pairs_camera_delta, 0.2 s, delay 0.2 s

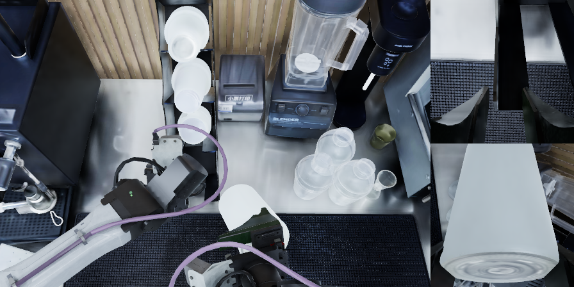R 83 157 635, -19 -39 90, -14 -90 -42, 75. L -97 114 812, 1 -18 98, 100 -2 -1, 32. Camera 948, -2 -45 -89

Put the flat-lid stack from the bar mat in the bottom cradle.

R: position x=+0 y=+0 z=+0 rotation rx=+0.1 ry=+0.0 rz=+0.0 grip=-40 | L: position x=-37 y=-1 z=-60 rotation rx=-3.0 ry=-0.2 rz=+2.3 grip=+1
